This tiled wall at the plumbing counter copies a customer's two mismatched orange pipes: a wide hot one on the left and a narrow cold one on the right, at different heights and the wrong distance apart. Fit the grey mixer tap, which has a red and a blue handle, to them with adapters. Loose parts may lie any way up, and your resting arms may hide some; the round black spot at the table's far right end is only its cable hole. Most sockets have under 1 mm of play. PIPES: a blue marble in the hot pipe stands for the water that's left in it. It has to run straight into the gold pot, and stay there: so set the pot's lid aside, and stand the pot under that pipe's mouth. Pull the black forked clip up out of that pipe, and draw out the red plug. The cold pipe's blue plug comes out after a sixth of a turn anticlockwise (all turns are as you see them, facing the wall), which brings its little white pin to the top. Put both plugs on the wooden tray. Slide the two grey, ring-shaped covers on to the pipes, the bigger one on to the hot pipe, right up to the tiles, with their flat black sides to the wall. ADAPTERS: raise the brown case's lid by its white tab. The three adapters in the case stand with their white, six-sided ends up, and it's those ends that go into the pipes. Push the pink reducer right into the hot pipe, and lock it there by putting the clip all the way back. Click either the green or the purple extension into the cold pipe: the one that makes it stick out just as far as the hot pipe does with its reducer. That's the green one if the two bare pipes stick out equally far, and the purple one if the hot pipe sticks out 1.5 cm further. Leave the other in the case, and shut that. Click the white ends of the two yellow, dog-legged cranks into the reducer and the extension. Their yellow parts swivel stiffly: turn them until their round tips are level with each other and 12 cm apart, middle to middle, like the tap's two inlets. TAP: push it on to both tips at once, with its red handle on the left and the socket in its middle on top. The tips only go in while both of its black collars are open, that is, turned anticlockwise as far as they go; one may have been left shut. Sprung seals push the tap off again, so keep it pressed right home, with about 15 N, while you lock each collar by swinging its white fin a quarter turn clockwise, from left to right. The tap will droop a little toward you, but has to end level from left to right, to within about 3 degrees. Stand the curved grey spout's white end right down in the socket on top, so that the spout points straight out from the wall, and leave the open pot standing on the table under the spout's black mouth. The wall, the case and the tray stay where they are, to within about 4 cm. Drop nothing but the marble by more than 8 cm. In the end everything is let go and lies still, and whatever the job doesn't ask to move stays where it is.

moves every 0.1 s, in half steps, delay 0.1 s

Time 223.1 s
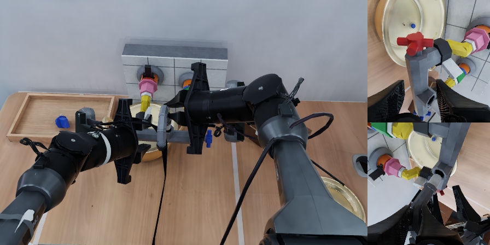C549 R493621359432557545496558419015 L479635363544563564506427568041

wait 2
R503500500
R504500501
R504506501
R506512503501502499490
R504516501
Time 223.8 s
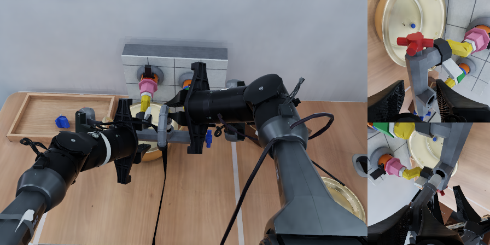C549 R494621359431557545496559420015 L479635363544563564506427568041

R504518501
R501518501
R501516501
R501520501
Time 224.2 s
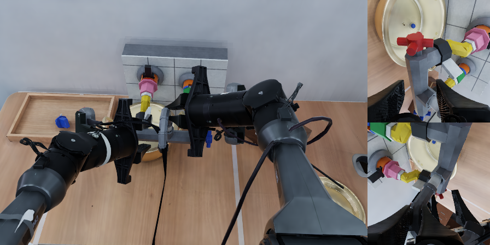C549 R494623359432557546496560420015 L479635363544563564506427568041

R501522501
R501522501
R503524503
R501526504
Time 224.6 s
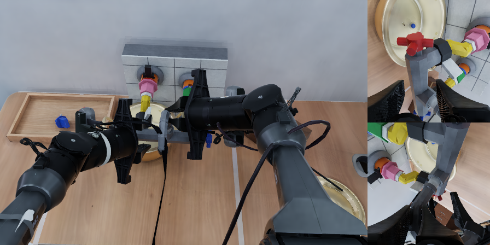C549 R494625359432556547496561421015 L479635363544563564506427568041

R501526504497498500490
R501522504
R501518501
R503514503
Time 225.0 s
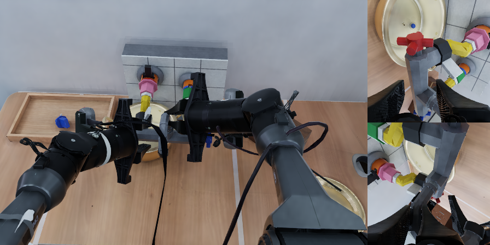C549 R493627359431556546497561421015 L479635363544563564506427568041

R503512503
R503512503
R503512503
R504510501
